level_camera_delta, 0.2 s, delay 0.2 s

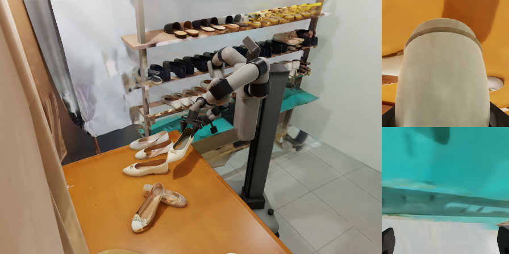R 62 1089 1618, -44 79 42, -69 0 -73, 79. L -19 897 1239, -29 83 -48, 87 2 -48, 54. Camera 1191, 0 56 83, 100 0 0

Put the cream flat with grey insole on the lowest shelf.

R500500500500500500501 L497495540500537504459
